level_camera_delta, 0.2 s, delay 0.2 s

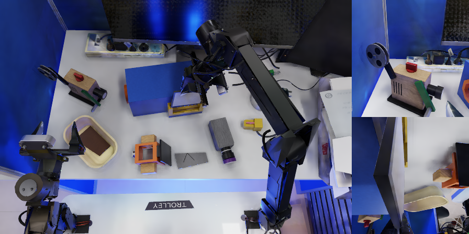R 41 675 350, -49 86 -9, 18 0 -98, 5. L -313 684 240, 0 1 100, 100 0 0, 88. Camera 856, 2 93 37, 100 -3 0

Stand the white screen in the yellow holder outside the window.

R502506501501501498495 L500500500
